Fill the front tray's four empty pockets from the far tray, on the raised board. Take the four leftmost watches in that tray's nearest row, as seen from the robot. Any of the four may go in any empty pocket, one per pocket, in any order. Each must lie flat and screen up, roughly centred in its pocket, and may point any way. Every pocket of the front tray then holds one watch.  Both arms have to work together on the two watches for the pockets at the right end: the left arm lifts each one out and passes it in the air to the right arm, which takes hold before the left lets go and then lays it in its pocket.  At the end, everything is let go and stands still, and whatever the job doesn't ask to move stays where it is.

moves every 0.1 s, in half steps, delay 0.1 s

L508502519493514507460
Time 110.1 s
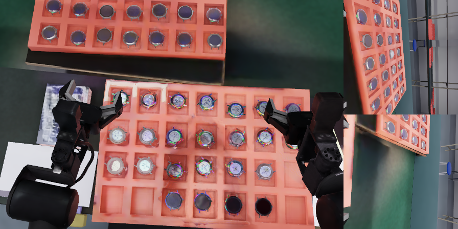C576 R569690310499556583600500501106e574689196 L455695321524528593597501475107e427689188

L518502539487528513460
L517492553487532515460
L517496555487534515469e428480611
L519498554487534515482e430470613
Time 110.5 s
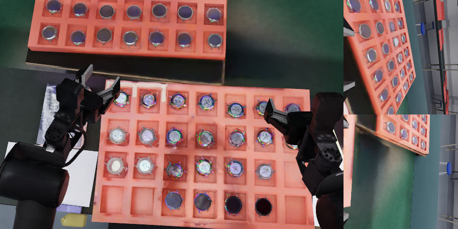C576 R569690310499556583600500501106e574689196 L459696328538539584590505456062e419688202

L515500553486534517491
L519502552486534517500
L517502555486532517500
L519504552485532515500
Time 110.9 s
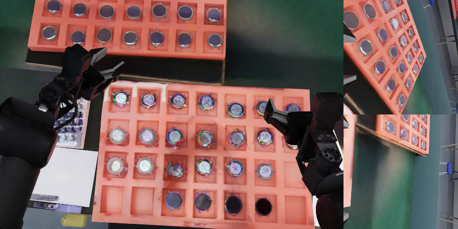C576 R569690310499556583600500501106e574689196 L463697337552552567575509435049e408680224

L519504552485534515500
L515508553486534517500
L515508553488532517500
L515512551488532517500
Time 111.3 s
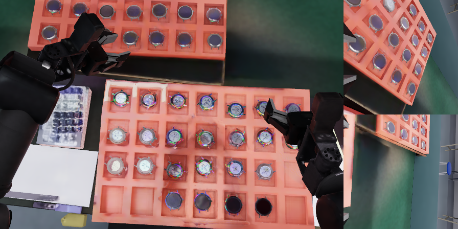C576 R569690310499556583600500501106e574689196 L467700346560565546556507417049e405669243

L515516549486532517500
L509508533491518511500
L509508529493516509500
L508518525491522509500
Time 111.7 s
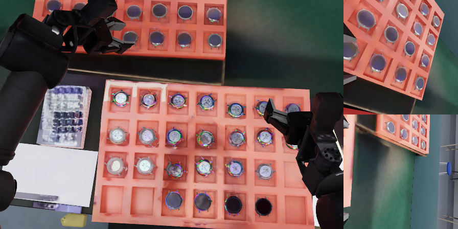C576 R569690310499556583600500501106e574689196 L470703354561574529539504408049e411660258

L511516527493520509500
L504508518497510506500
L503510512
L503512510498502502500
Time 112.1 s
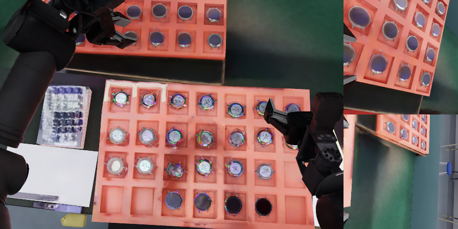C576 R569690310499556583600500501106e574689196 L471705358560578519528501404049e418654265

L505514508
L503510510498504502500
L503512510
L503512510
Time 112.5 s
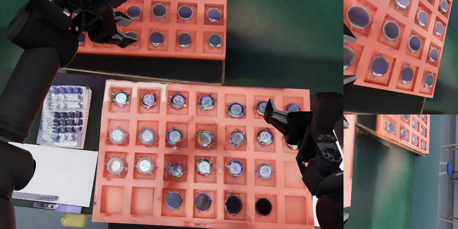C576 R569690310499556583600500501106e574689196 L472708359560578517526500404049e422653267

L503510506
L500504504
hold
hold
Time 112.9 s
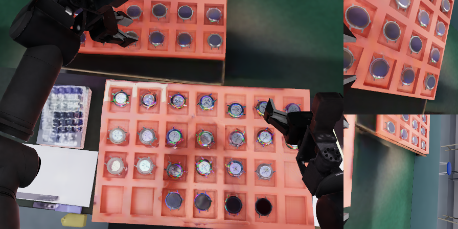C576 R569690310499556583600500501106e574689196 L472710360560579516526500404049e424653268

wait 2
L502508500
L502516498
L500520496
L497520494
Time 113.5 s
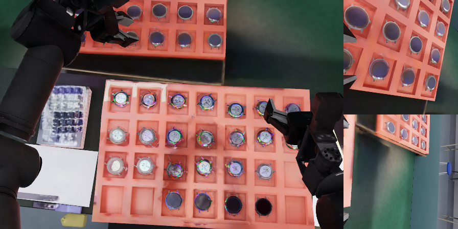C576 R569690310499556583600500501106e574689196 L472711360560578517526501403049e424653268

L500518496
L500520498
L500520498
L500512498498502500479
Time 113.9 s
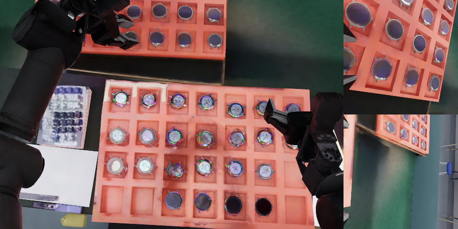C576 R569690310499556583600500501106e574689196 L472714360560578517526501403049e425653268

L500506498498502500479
L500500500500500500486
L500502498500500500487
L498502498500500500487
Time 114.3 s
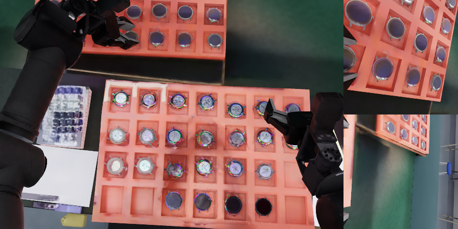C576 R569690310499556583600500501106e574689196 L473715360560579516525500403042e426653269

L498502498
hold
hold
hold
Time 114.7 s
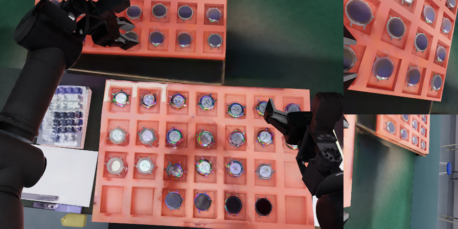C576 R569690310499556583600500501106e574689195 L472715360560579516525500403042e426653268

hold
R476502496504494502465 L500490500
R451506492508486501465 L502480498
R437512488506482501472 L502464500
R438514486506482501490 L502458500
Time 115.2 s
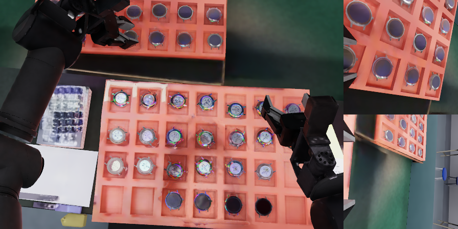C576 R563690310494552585600501507077e575688192 L472713359559579516525500403042e425653268

R438510486508482503500e535486465 L519458484496496496490
R438514484506482503500e537486468 L539460466489492495490
R440516485506482501500 L552474453487492493490
R437514488506482501500 L552482451487492491490
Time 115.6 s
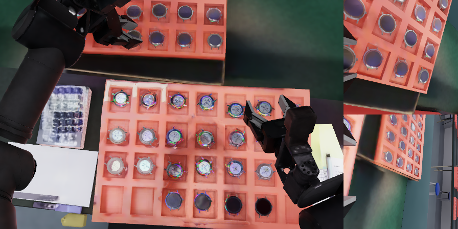C576 R551690308482546587598502519072e580686185 L477705355561578514530494405042e421654266

R437516488506482501500 L552488449487492491490
R437514488506482503500 L552490451487492493490
R437516488506484503500 L554492449487494493490
R437514490508484501500 L555492449487494491490
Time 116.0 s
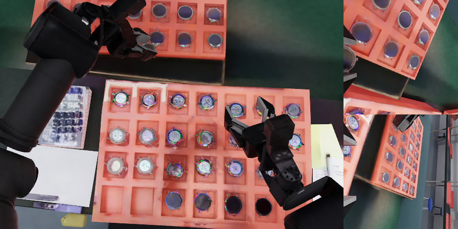C576 R538692306471541587595502531072e583685183 L486703345563577510535483408042e421659263

R437514492506482501500 L554492449487492491490
R437516492506482501500 L553492447487492491490
R438512500508482503500 L553492447487492491490
R438514502508482503500 L553494447485492491490
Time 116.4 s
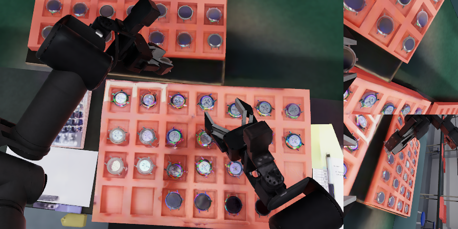C576 R526694305460535585591502542072e584685183 L496702334567574507540472413042e424664261

R443514513508482501500 L553492447487492493490
R446516521508482501500 L551492447489494493490
R469508517506490501500 L533492467493498495490
R478508522 L525492472
